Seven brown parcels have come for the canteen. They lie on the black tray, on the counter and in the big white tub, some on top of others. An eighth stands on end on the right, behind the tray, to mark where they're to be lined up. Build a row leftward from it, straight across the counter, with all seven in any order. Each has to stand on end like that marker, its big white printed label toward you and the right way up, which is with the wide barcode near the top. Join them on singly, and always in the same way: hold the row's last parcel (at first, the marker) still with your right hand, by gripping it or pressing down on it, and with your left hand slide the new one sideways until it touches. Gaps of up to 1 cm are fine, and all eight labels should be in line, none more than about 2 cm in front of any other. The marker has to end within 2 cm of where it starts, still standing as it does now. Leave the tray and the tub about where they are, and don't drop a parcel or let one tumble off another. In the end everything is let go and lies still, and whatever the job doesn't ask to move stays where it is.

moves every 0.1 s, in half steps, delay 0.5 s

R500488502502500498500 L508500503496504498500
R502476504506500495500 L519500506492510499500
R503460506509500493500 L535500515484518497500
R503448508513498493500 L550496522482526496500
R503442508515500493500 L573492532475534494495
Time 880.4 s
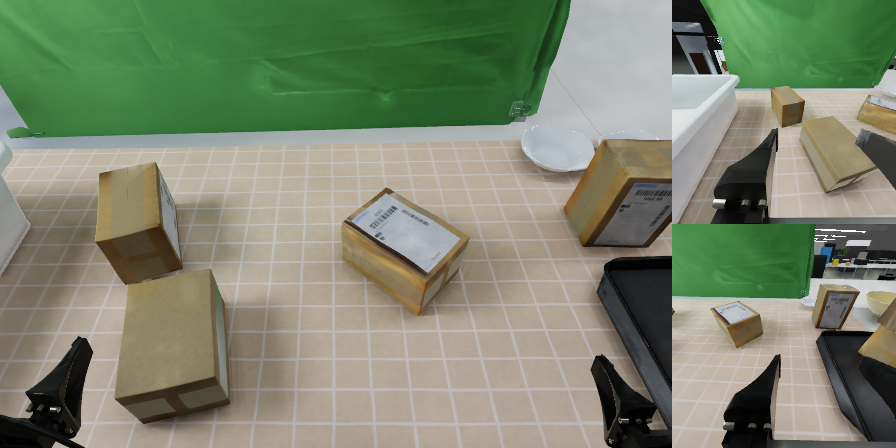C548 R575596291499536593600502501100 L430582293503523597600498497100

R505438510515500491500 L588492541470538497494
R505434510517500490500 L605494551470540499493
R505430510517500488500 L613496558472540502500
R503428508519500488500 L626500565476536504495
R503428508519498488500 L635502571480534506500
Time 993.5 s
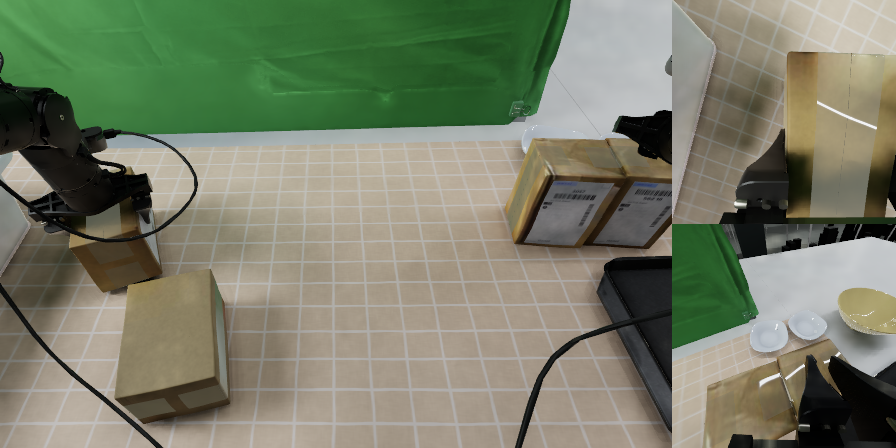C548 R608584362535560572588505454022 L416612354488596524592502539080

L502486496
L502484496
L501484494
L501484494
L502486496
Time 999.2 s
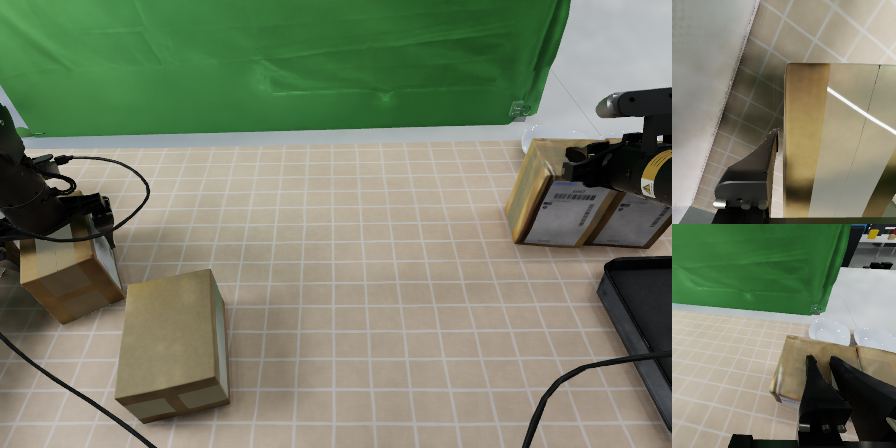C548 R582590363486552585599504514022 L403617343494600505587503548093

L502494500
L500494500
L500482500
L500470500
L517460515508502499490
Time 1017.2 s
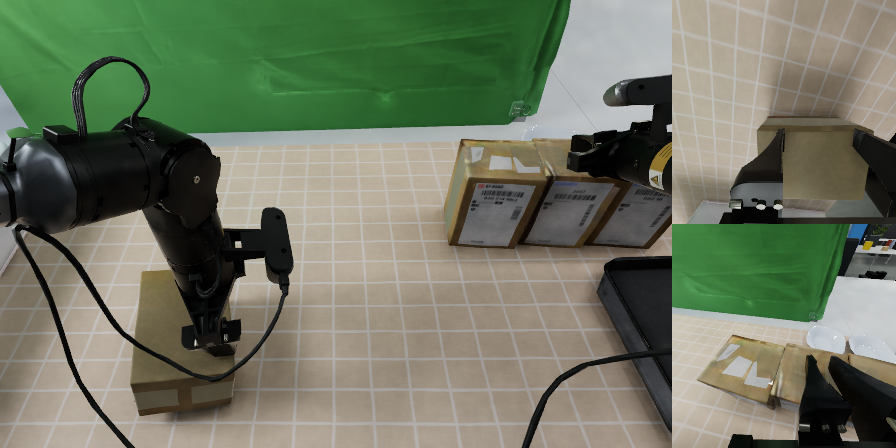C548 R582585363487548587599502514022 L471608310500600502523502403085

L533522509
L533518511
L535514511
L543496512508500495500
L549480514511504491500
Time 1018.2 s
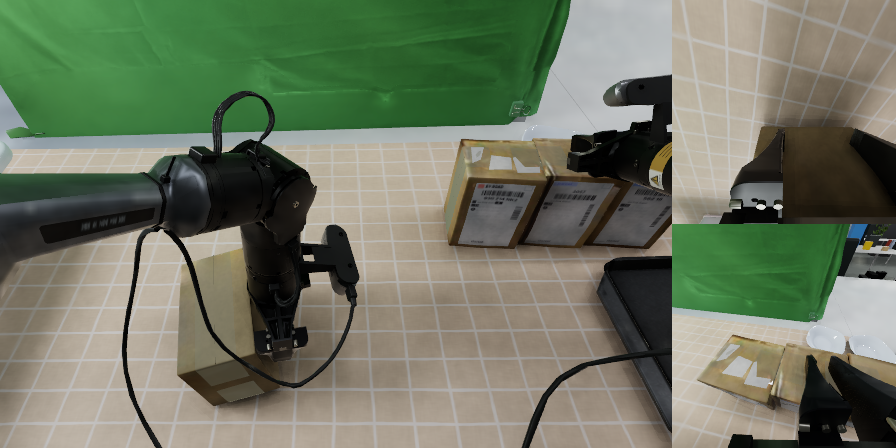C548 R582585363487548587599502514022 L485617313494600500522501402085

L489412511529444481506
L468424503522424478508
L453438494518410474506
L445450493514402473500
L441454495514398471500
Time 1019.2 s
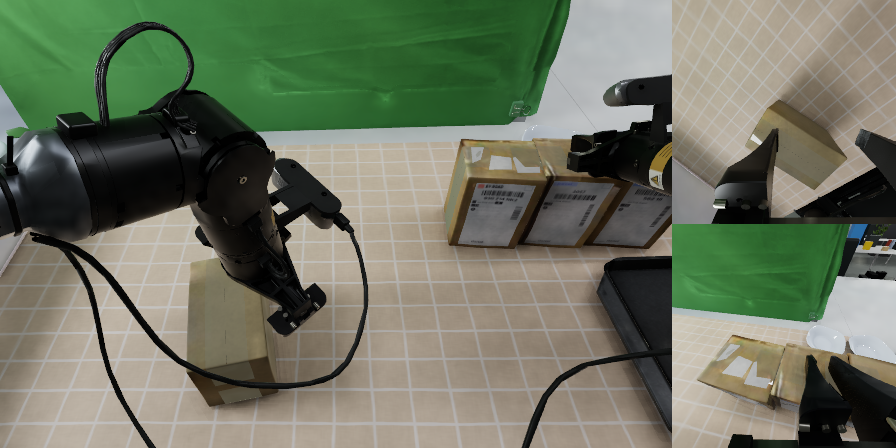C548 R582585363487548587599502514022 L482596315501597522573514434099

L455500496505404469500
L472502498506426473500
L484500499504446480500
L496496502505470486500
L505492506505486490500
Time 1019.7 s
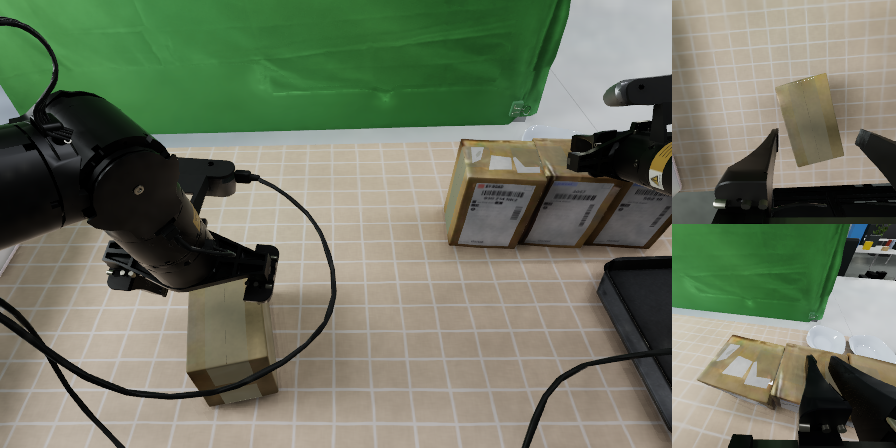C548 R582585363487548587599502514022 L466592313498596527600502499099

L508490505505494492500
L509490507505496492500
L508490505505498494500
L508490505505498494500
L506492505505498494500
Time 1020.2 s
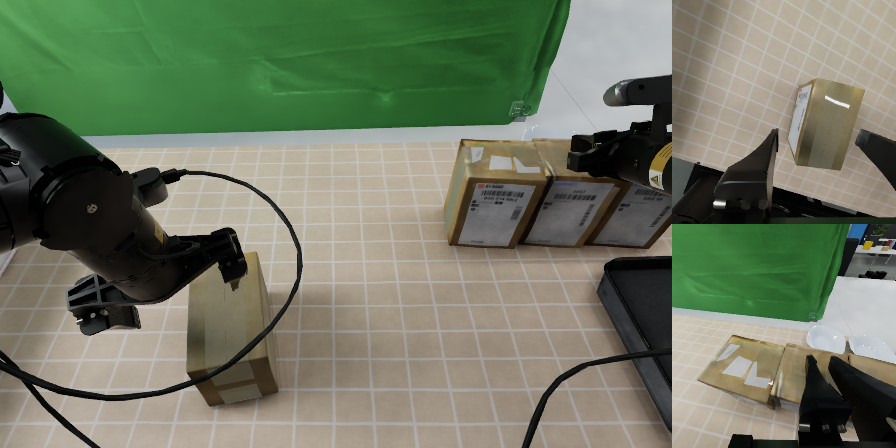C548 R582585363487548587599502514022 L457594311496596526591493540099

L504494504
hold
hold
hold
hold
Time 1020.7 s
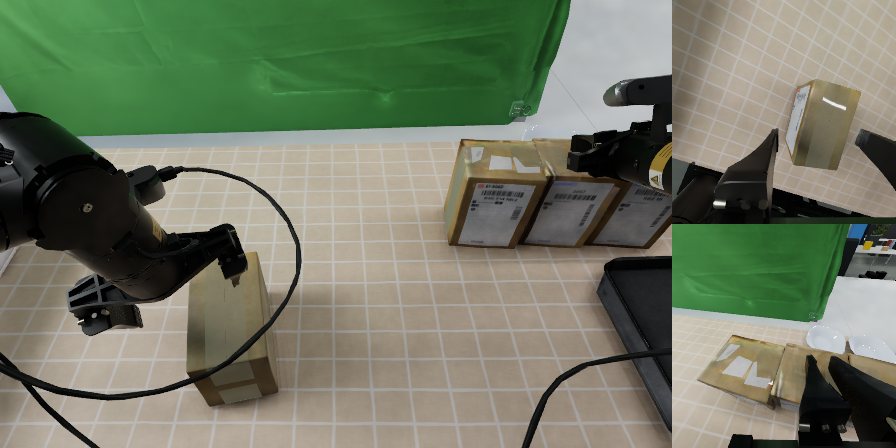C548 R582585363487548587599502514022 L458593312498596528590490542099

L512504495499510506500
L525506490497518512500
L541514484496530520500
L547520484494536529500
L532530493496528522500
L516536503499516516500
L505538510501508508500
L499542512501504506500
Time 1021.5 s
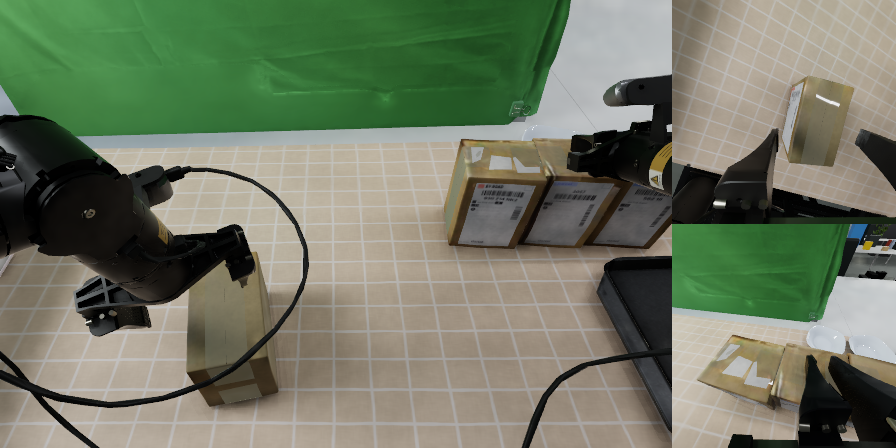C548 R582585363487548587599502514022 L461593311499596529592489537099

L499542512
L497544514
L495554516
L494564521
L494564521
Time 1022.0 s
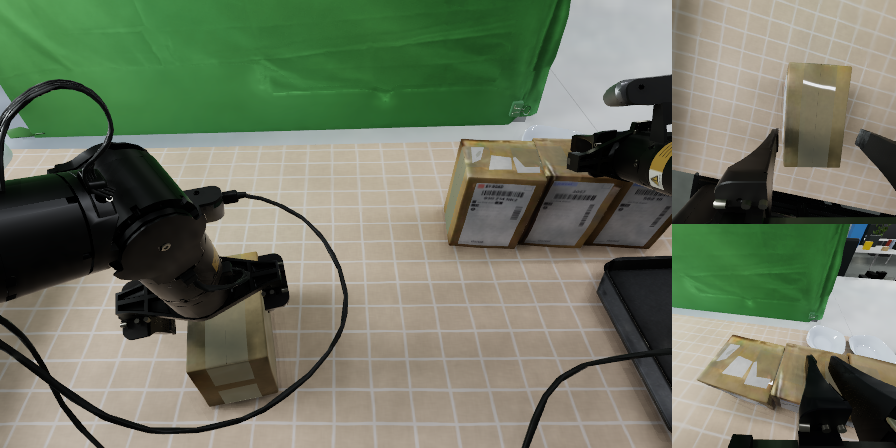C548 R582585363487548587599502514022 L467599310494596527597499524099

L496560518
L497540512500502502463
L497522506500502502463
L496510504500502504477
L496510504500502504485
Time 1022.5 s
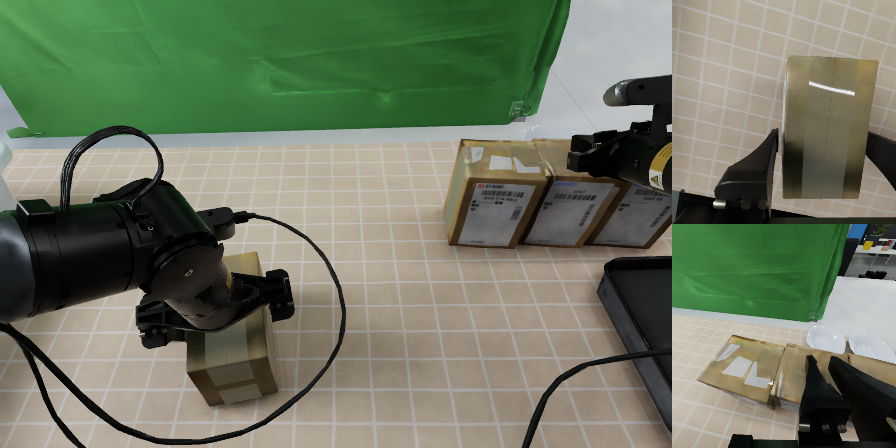C548 R582585363487548587599502514022 L467609312493596527597500524099

L496510504500502504485
L496510502500502504485
L498508502
L498508502
L498492502
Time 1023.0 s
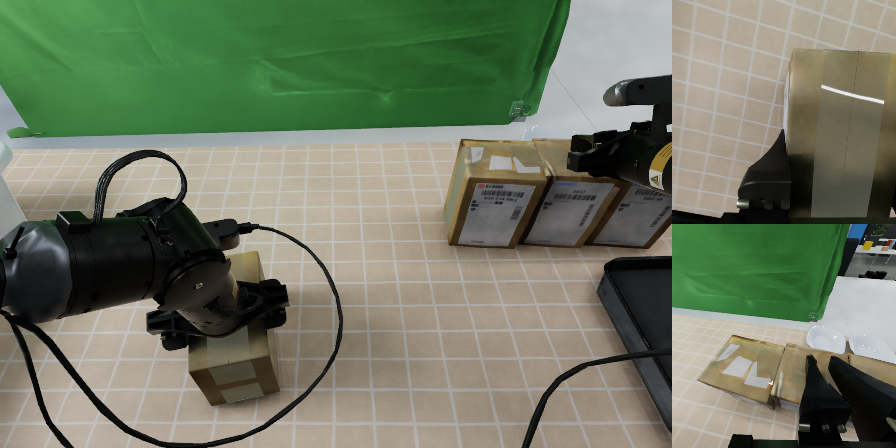C548 R582585363487548587599502514022 L467614314494596527597500524078

L498478502
L505462494496518502490
L515444487492532503490
L530444475490558501490
L543452468488576499490
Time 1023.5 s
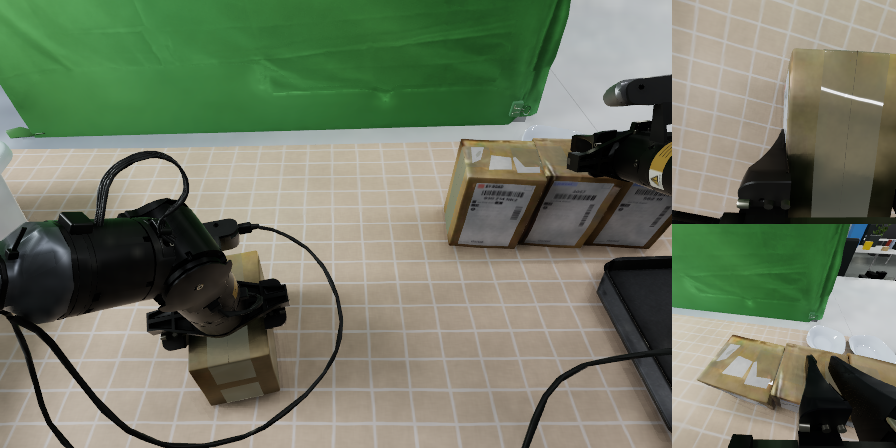C548 R582585363487548587599502514022 L467614314493596528597500524078

L551466465490592499490
L555472463492598499490
L557476463496600496490
L559476463497602494490
L561480463499602490490
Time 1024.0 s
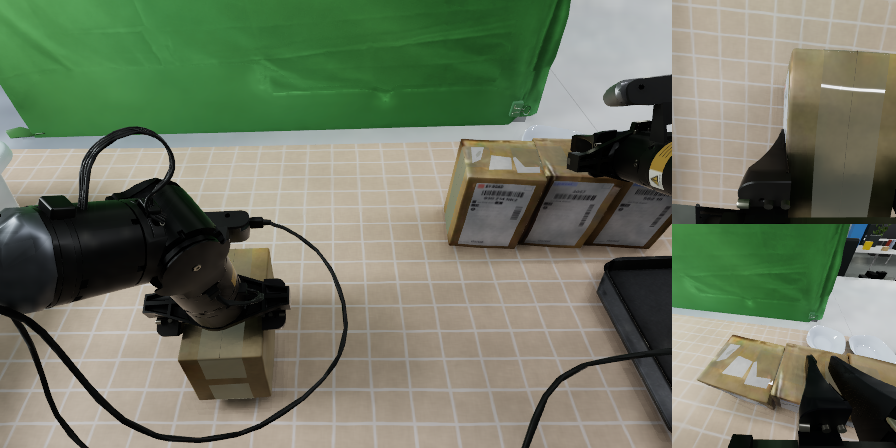C548 R582585363487548587599502514022 L469609313496597525600504503078

L561482463503602488490
L561492467505596486490
L562500471507590485490
L550514478507564485490
L539526483505542488490
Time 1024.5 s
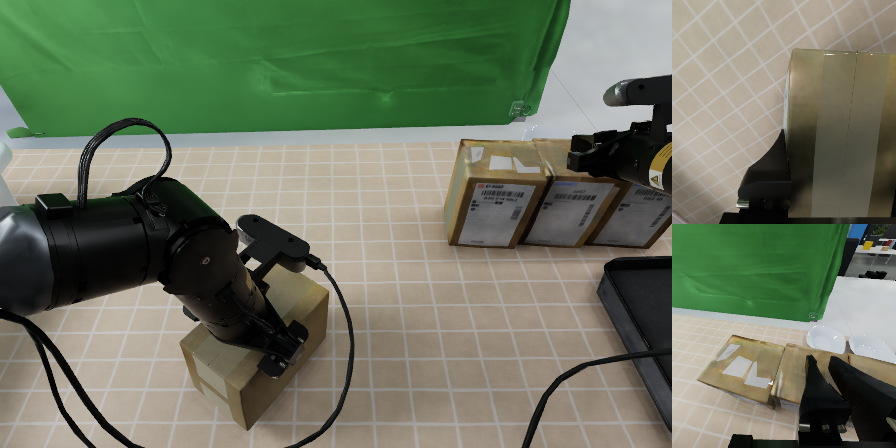C548 R582585363487548587599502514022 L481608305509598517580503439078

L525518488501520492490
L517504492499510494490
L513492493499504494490
L511490493
L509490493
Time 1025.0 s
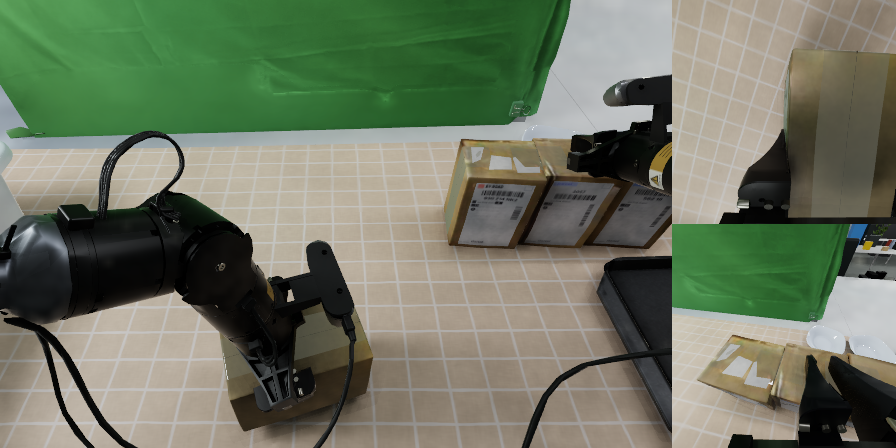C548 R582585363487548587599502514022 L491610298523597510531502405078

L509490493
L510490495
L506490497
L504492500
L502494500
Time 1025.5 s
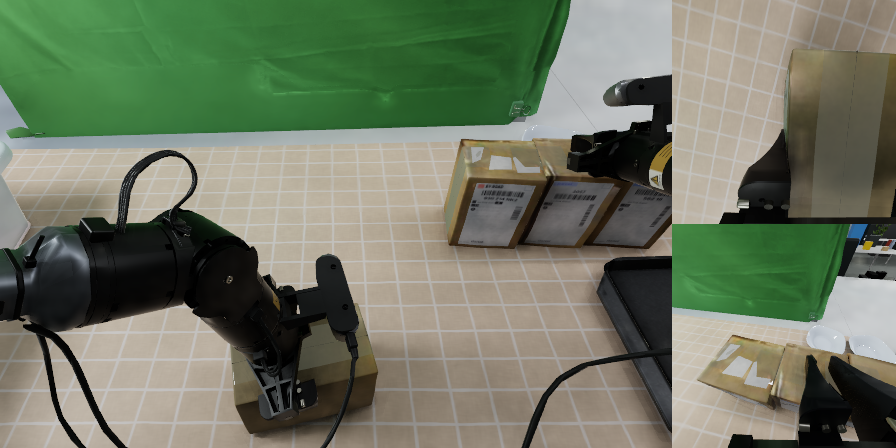C548 R582585363487548587599502514022 L493613297525596509526502403078

L502496500
hold
hold
hold
R497492494501508508519 L500506500
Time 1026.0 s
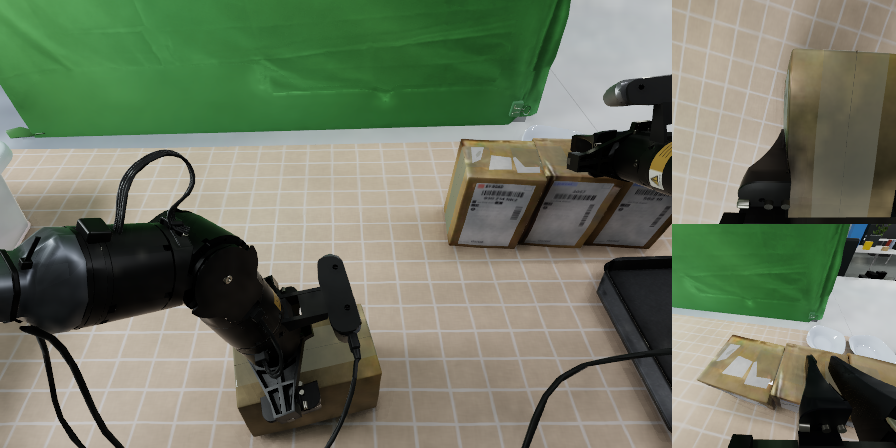C548 R582585363487548587599502514022 L494612296527596508526501403078

R495484488499518514519 L498514500
R481472468495536535529 L498522500
R471464448491552553520 L498532502
R449476426478558570529 L498528500498500502509
R434494413467556577521 L496522500
R419520405453548582529 L496518500498498504522
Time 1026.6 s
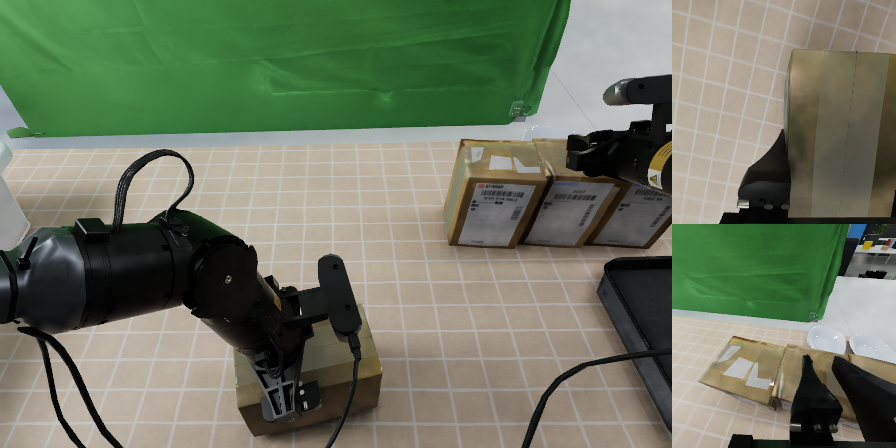C548 R581584363487548587599504513035 L494612296527596508526501403078

R413538403443540581520 L496518498498498504522
R404546406437530580510 L492504499498500504512
R398544410434526576500 L488490497
R394542409430520572500 L482458496
R392540407426518571500 L476428496
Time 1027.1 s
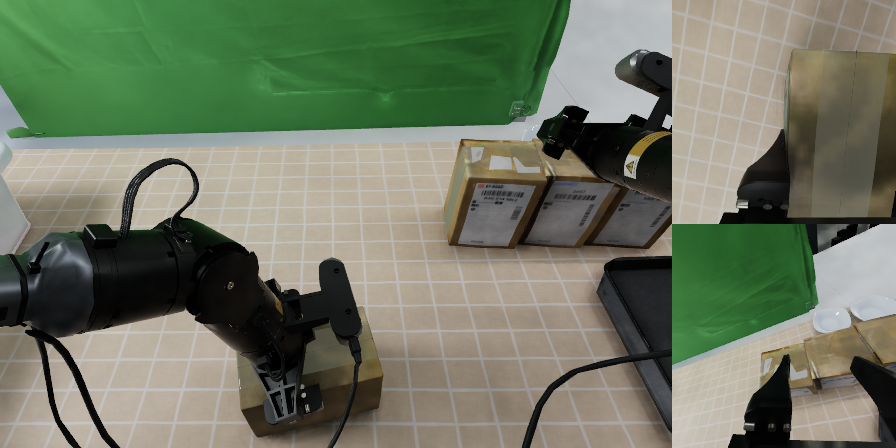C548 R571578352496554584588541478084 L494614296528596509525501403083

R389540405421514567500 L471414494
R385544404417512563500 L467412495
R385544400413508560500 L471430509500490500500
R385540400411504558500 L472444523500482500500
R385536400412500554500 L478466552495460494500
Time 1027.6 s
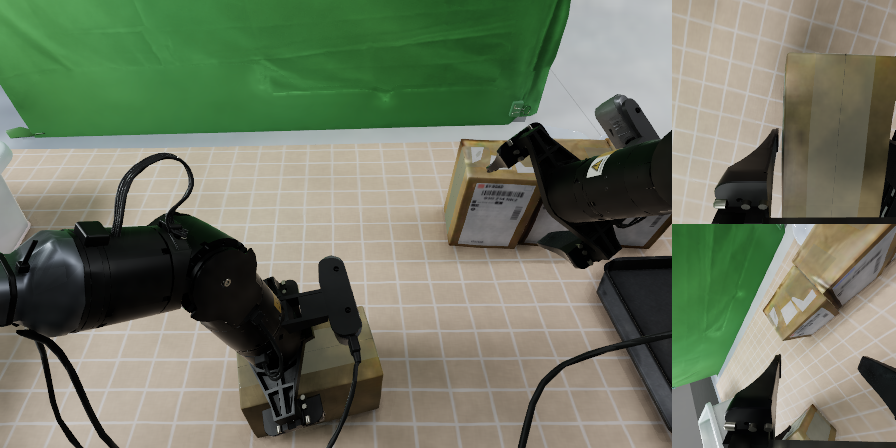C548 R552588334475579556549560437099 L494610296528596508524501403099

R383534400414498550500 L482478576491442489500
R405530418435496534500 L484492596484424479493
R430526436454496522500 L489506605478412474493
R463518461473498510500 L494512613477406466491
R484512475484498505500 L496512617477406464495
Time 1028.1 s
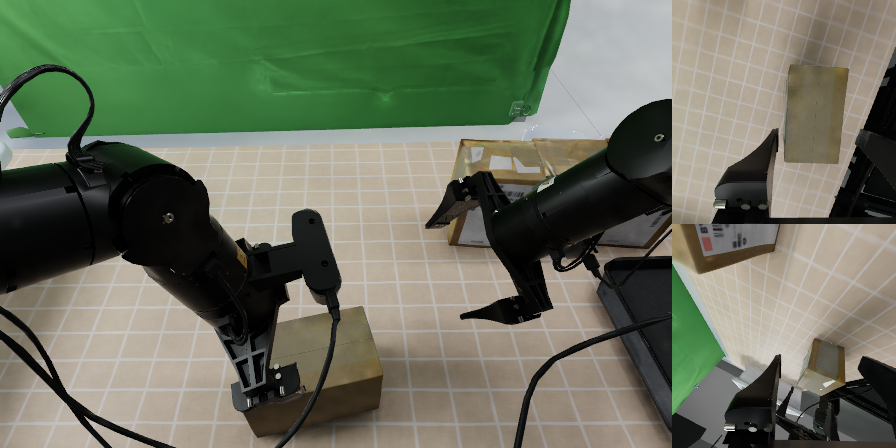C548 R529597315443581513521530407099 L490595297529595510530501405099

R496508482490498501500 L494514617476406460493
R501506484492498501500 L492514617474408458494
R501506484492498501500 L490514615474408456492
R501506484492498501500 L488512615474410456495
R501504486492498501500 L486512614474410454493
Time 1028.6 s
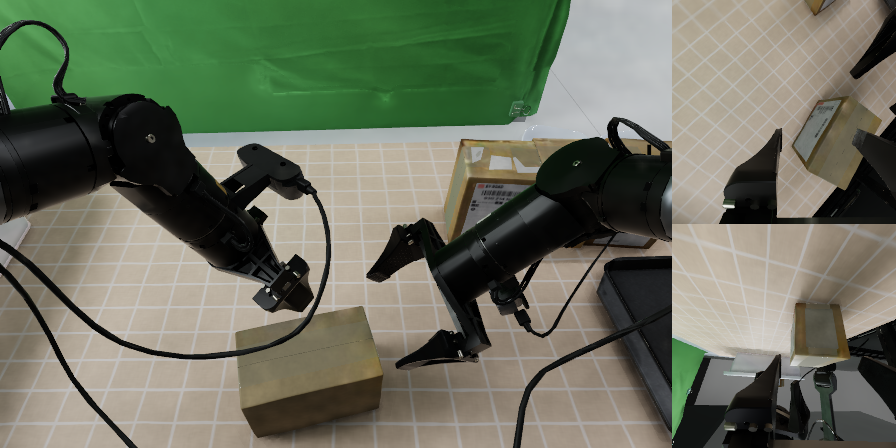C548 R512601304428568488519503402099 L486593319536592517574483435090

R499504490 L482512612474412452495
R500502496 L480512612473412448500
L478512612473414448500
L475512611473416446500
L473510609473416444500
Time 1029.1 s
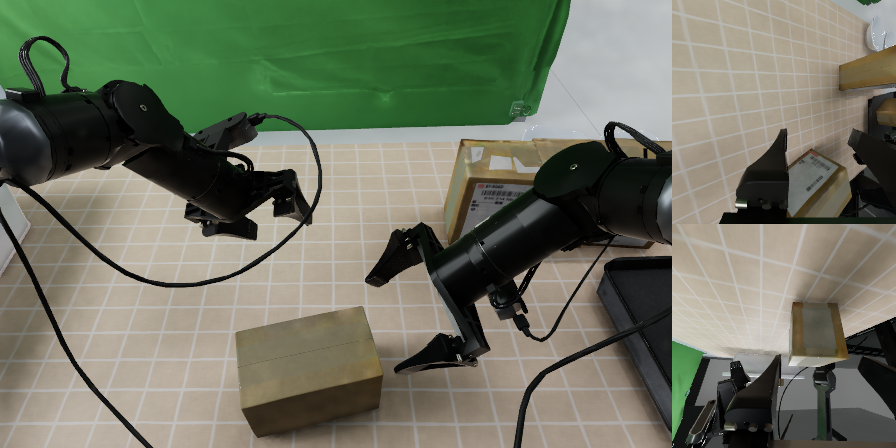C548 R512602302428568486519501402099 L482597342547583528587452495078

L471510603473420444500
L470510599473422444500
L475508578480440458500
L479506558485456467500
L485504531492476483500
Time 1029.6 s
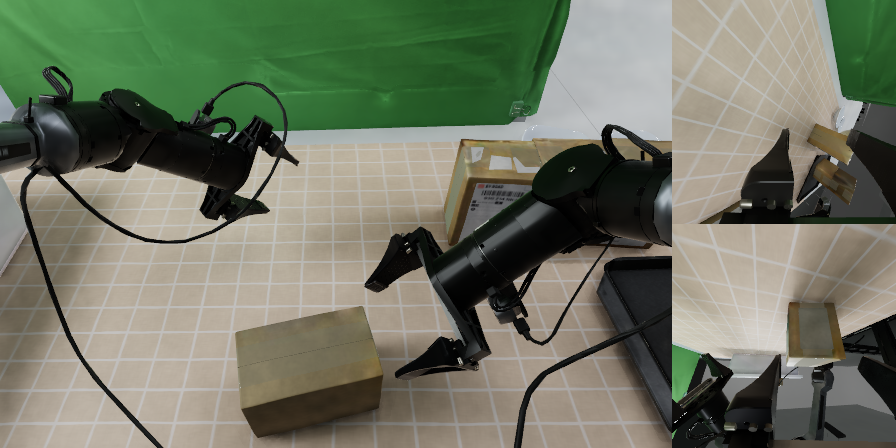C548 R512602301428567484520499402099 L476601364553572544551431551075

L489504517497488492500
L493504509
L493504507
L492504505
L494504505
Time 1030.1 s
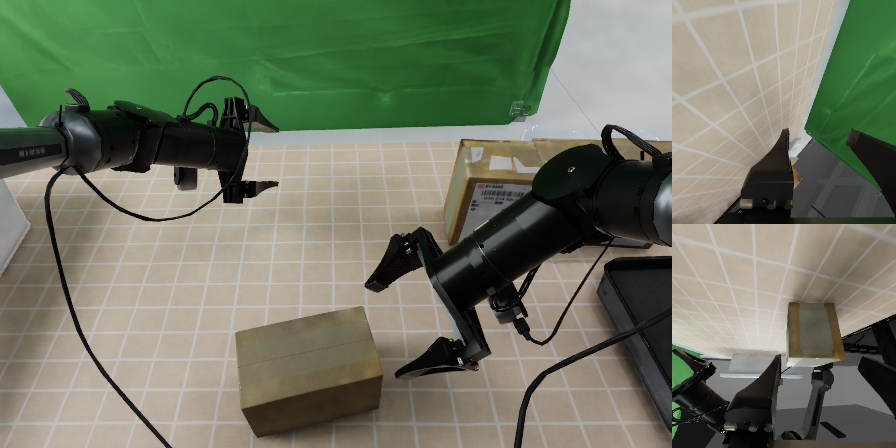C548 R512602301428567484520499402099 L472603378552563558501432573075

L494504505
L494502505
hold
hold
hold
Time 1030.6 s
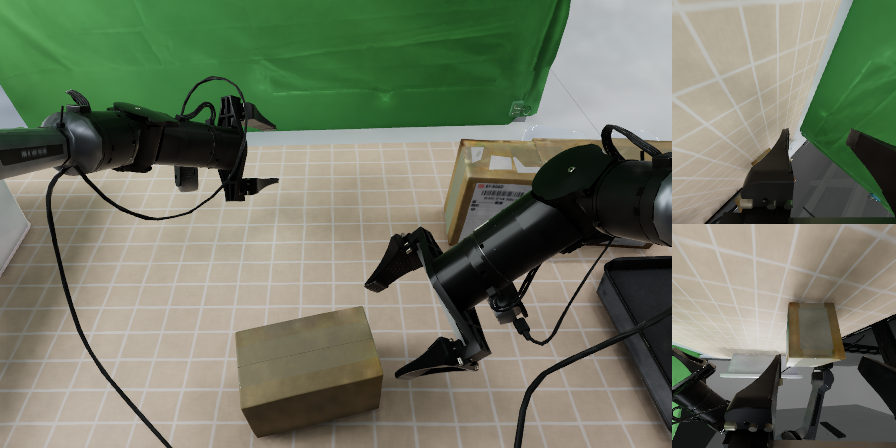C548 R512602301428567484520499402099 L471603379551562559497433574075

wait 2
R494506497
R488514495500498500500
R481524492502496500500
R477532492502494498500
R475534494
R476534496
R472536496
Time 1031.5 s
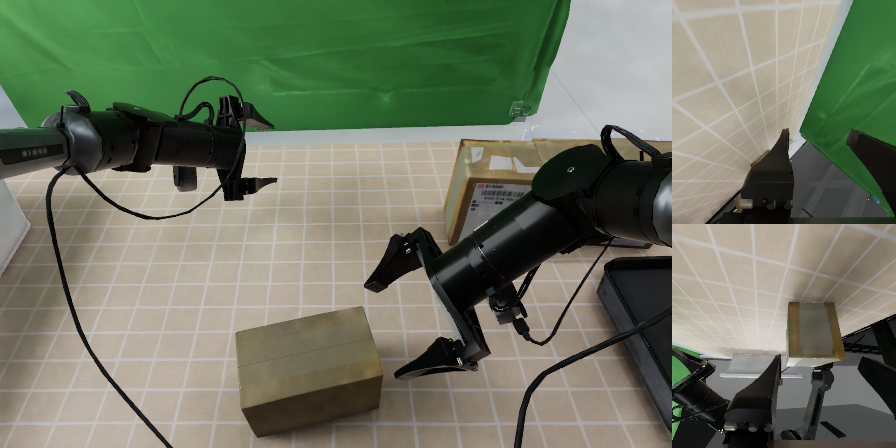C548 R512603301428567484520498402099 L470604379551562559497433574075

R469538495
R465542495
R465542495
R478530498504500500463
R490518501504500500463
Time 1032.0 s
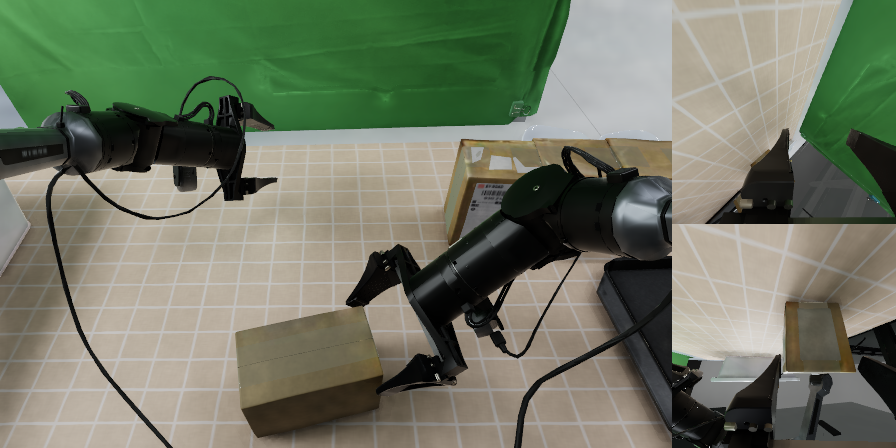C548 R507607299428567481523497403099 L470604379551562559497433574075

R498510502504500500477
R500508502504500498484
R502508502504500498484
R502508502504500498484
R502508502
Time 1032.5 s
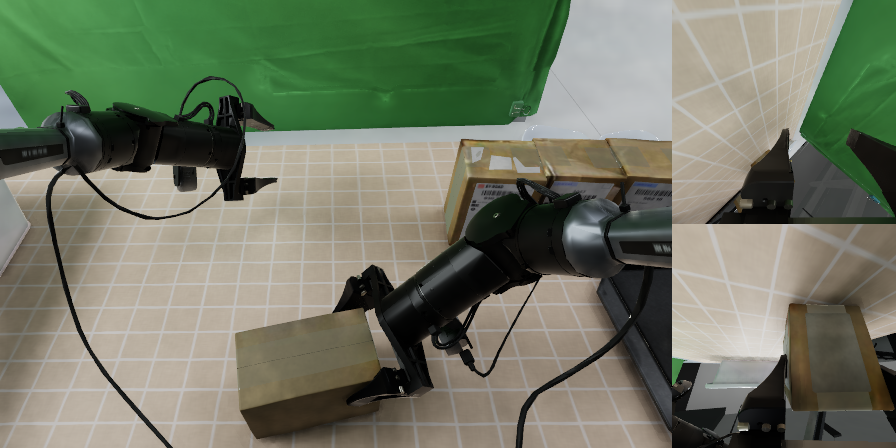C548 R500614297428567481524497403082 L470604379551562559497433574075

R502506502
R502490500
R502476498
R505458514512494501490
R509440531526486502490
R511426555551466510490
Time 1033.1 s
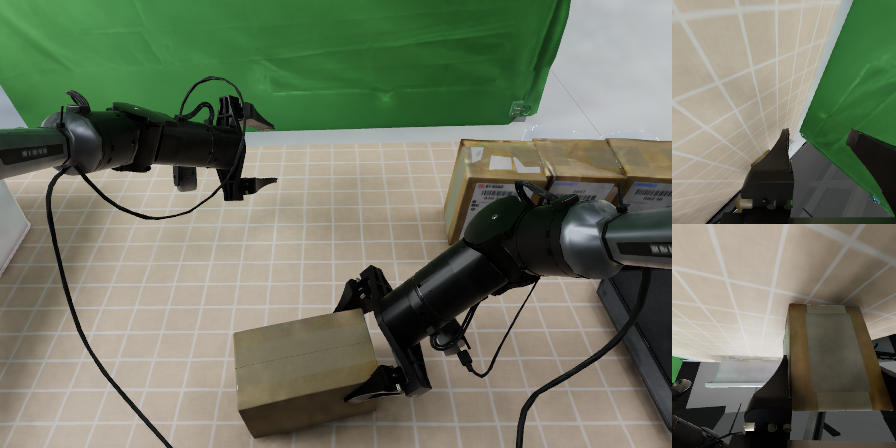C548 R500614297428566481524498403079 L470604379551562559497433574075

R510418569565452514490
R514422573576440516490
R514426573579436513490
R516432571579432511490
R518438571579432509490
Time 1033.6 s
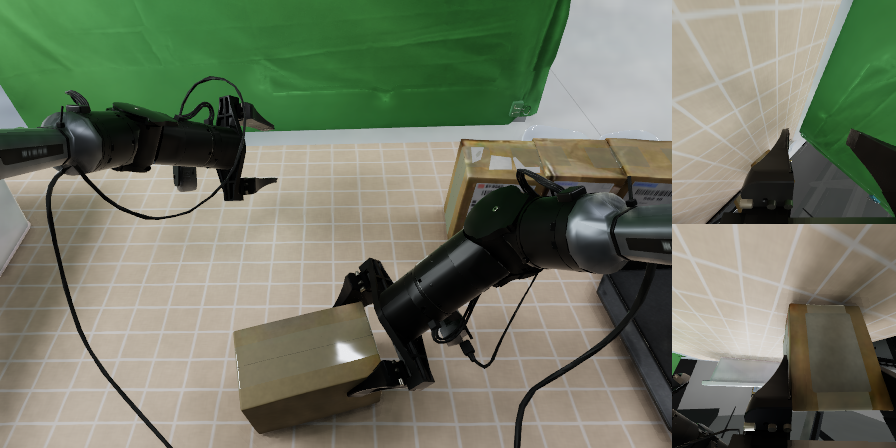C548 R500612300430569483528506404079 L470604379551562559497433574075

R520446571579432507490
R520450569579432505490
R520452569579432503490
R522454568578432501490
R524460570580432499490
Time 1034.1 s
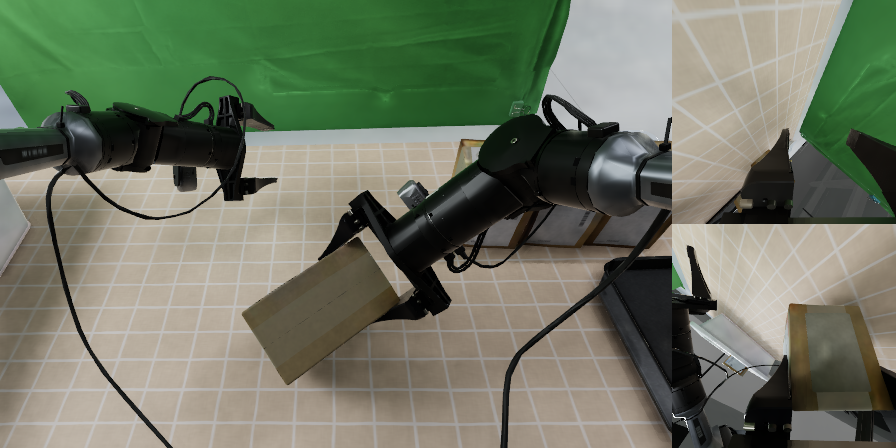C548 R502599316429570490560552439079 L470604379551562559497433574075

R526464570580434497490
R530470572580434493490
R534472573580434491490
R541482579582434491490
R545490582582434491490
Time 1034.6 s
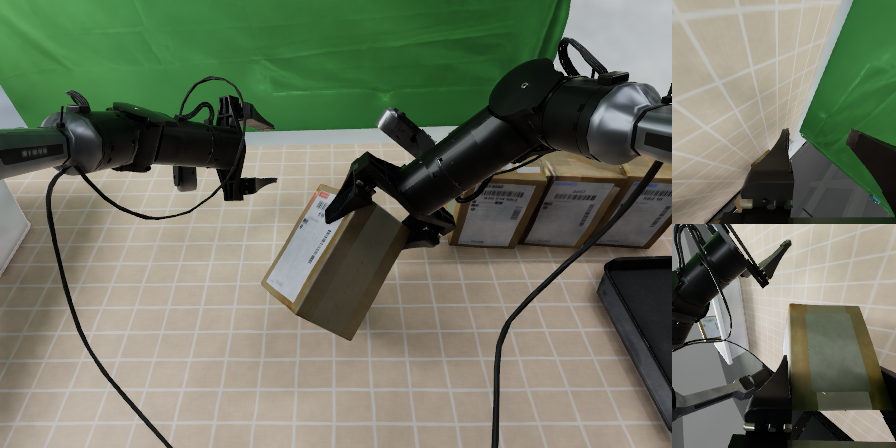C548 R504592330431572496572569506079 L470604379551562559497433574075

R550502586579438489490
R554510588579442489490
R546514572562460493490
R537514559548476496490
R519498538528492502490
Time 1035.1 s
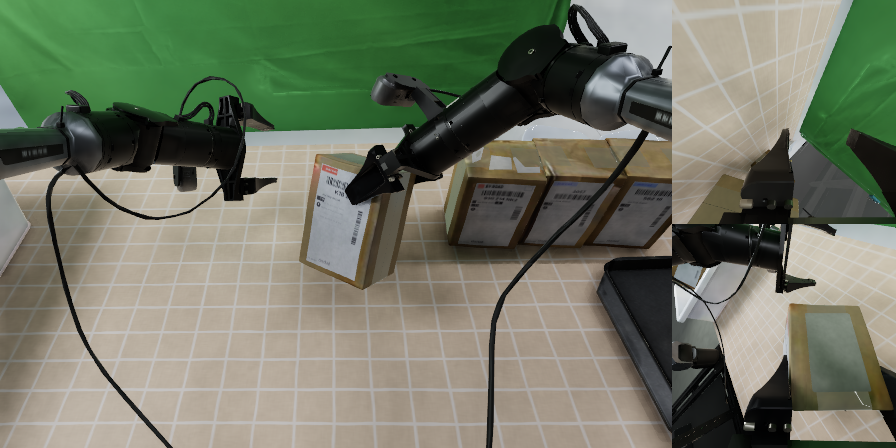C548 R509591345434575505555544570079 L470604379551562559497433574075

R510484523516498503490
R507478511506502503490
R507478507
R507478507
R507478507
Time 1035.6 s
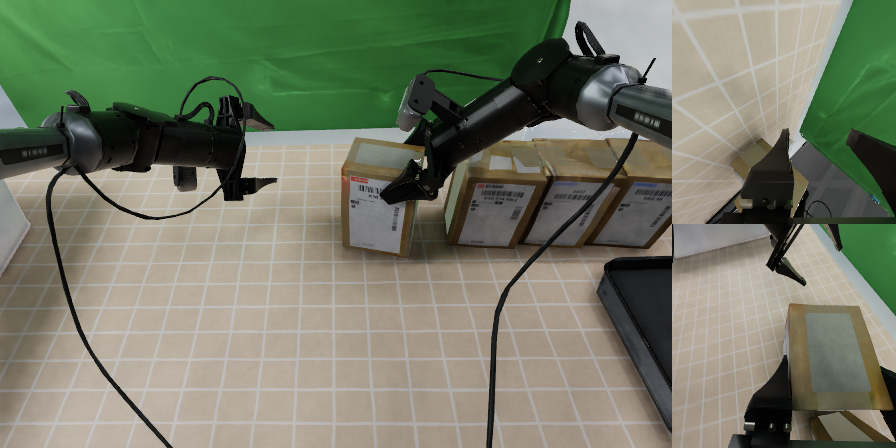C548 R517598358436575514528506596079 L470604379551562559497433574075

R505480508
R503482506
R500484502
R500488500
R500492500
R500492500
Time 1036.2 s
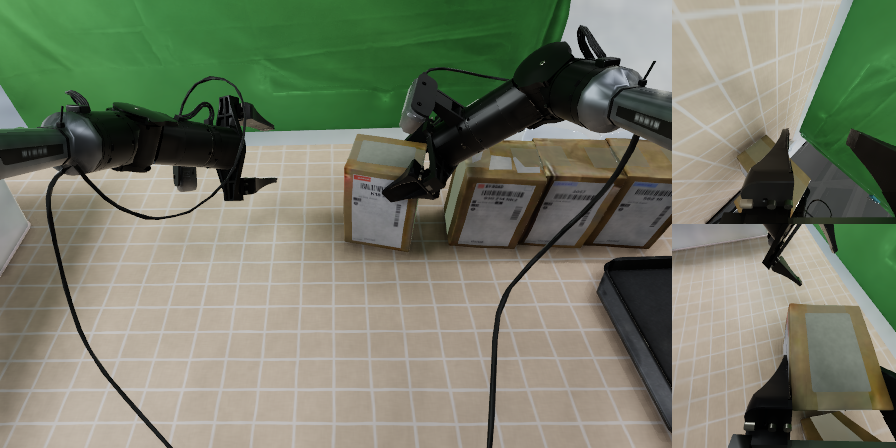C548 R518598360435575517528503596079 L470604379551562559497433574075

R500494500
hold
hold
hold
hold
